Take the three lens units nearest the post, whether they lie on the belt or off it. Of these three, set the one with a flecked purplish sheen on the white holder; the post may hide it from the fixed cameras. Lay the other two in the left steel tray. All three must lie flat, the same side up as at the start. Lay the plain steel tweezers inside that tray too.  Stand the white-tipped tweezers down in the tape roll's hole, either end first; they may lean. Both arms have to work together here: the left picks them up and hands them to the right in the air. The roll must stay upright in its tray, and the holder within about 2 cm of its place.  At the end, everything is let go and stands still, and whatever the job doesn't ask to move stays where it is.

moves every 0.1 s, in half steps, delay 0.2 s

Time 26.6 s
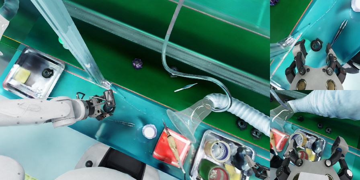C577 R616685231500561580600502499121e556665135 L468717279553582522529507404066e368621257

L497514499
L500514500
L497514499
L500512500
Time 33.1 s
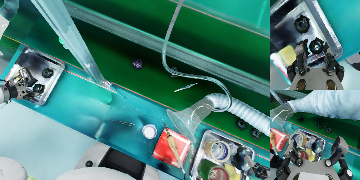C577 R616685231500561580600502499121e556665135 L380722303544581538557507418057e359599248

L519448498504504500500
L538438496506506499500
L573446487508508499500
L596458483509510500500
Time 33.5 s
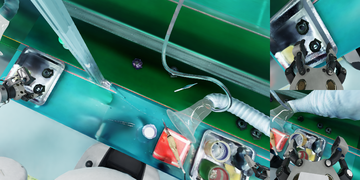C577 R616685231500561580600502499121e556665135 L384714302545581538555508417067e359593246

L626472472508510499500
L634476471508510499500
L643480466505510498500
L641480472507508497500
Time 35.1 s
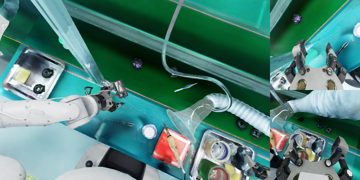C577 R616685231500561580600502499121e556665135 L484703291550576541542520411067e375633258

L641496522
L640498525
L638504528501500502500e638542515
L636508529e640530505
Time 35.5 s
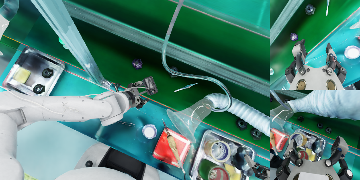C577 R616685231500561580600502499121e556665135 L515703295550576541542520412067e403649265

L637514531498502501500
L634518534
L625524534499502503500
L617530531497504503500
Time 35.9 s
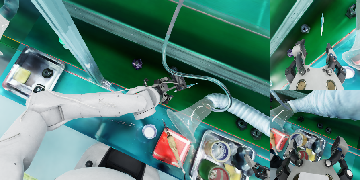C577 R616685231500561580600502499121e556665135 L543706301550577540540521411067e430653266

L590532525497504503500
L567532522497502503500
L540528517
L525522511
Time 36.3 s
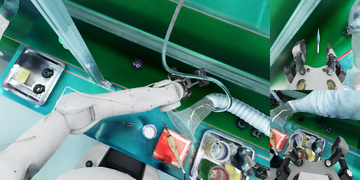C577 R616685231500561580600502499121e556665135 L561712305550578537537520409067e451650264

L510516507498500501500
L503512503
L502504504
hold
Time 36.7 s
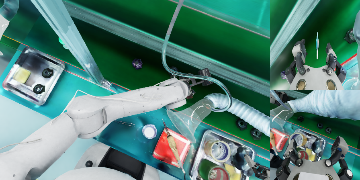C577 R616685231500561580600502499121e556665135 L565717307549579537536520409067e459647261

L501496502
L501496502
L501498502
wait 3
L503504501500500500468
L504510500500502500468
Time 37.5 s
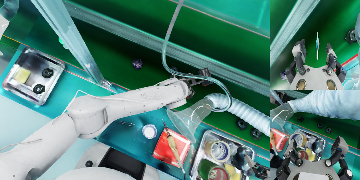C577 R616685231500561580600502499121e556665135 L565717307549579536536519409067e460647261

L504512500500502500479
L503514501
L504514500
L504512498
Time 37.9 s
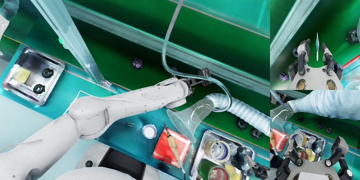C577 R616685231500561580600502499121e556665135 L566719307550579536536519409036e461646261

L502512499
L502514499
L500514500500502500500
L499514498
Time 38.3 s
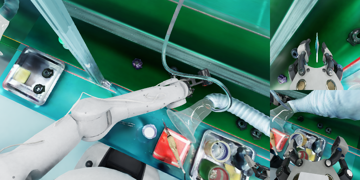C577 R616685231500561580600502499121e556665135 L566721307550579536536519409036e463646259

L498516501
L501514497
L501510497
L499506498
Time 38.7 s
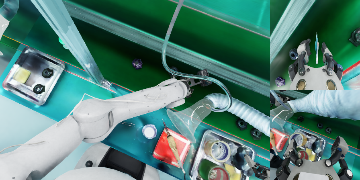C577 R616685231500561580600502499121e556665135 L566724307550579535535519408036e465645258

L499506498
L500508500
L499510498
L499508498
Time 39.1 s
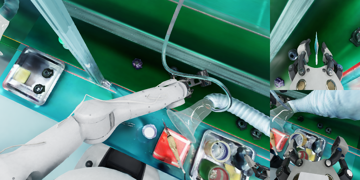C577 R616685231500561580600502499121e556665135 L567725307551579535535519408036e466645258

L499508498
L500500500
L500500500
hold
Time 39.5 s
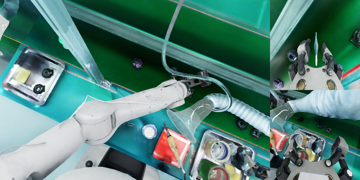C577 R616685231500561580600502499121e556665135 L567725307551578535535519408036e467645257

hold
hold
hold
hold
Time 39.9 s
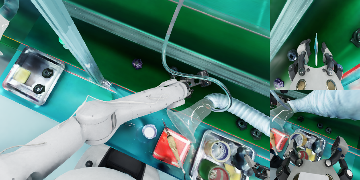C577 R616685231500561580600502499121e556665135 L567725307550579535535519408036e467644257

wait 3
L500502500499500498463
L500502500499500498463
L498504501500500500476
L498504501500500500489
L500502500500500500489
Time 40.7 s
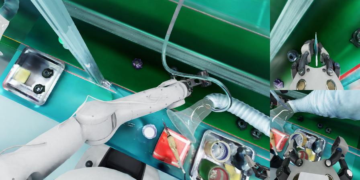C577 R616685231500561580600502499121e556665135 L567726307551578535535519408011e467644257

L497502499500500500489
hold
hold
hold
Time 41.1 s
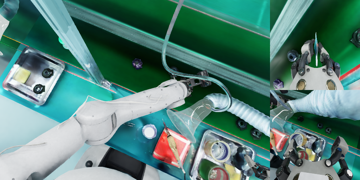C577 R616685231500561580600502499121e556665135 L567726307551578535535519408011e467644257

hold
L500496500
L498492501500496500490
L497480499
L497472499499494498490
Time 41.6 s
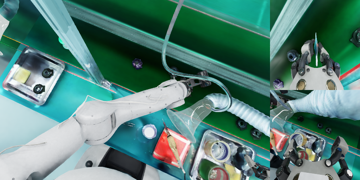C577 R616685231500561580600502499121e556665135 L567726307551579536535519408011e466645257

L488460499499492498490
L480454496499490498490
L463448490499486498490
L448446486499484498490
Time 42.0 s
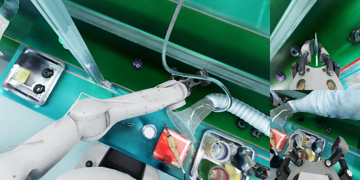C577 R616685231500561580600502499121e556665135 L564721307548579538540519410011e460648260

L419448481499482498490
L395452477501478497490
L378462472501478497490
L374470464499480498490
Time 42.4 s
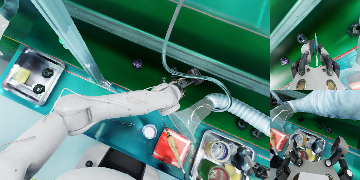C577 R616685231500561580600502499121e556665135 L550711304542579544552519417011e444652264

L370480464501480497490
L370484464502480495490
L366494461500478496490e383516454
L366498461500478496490e384516438
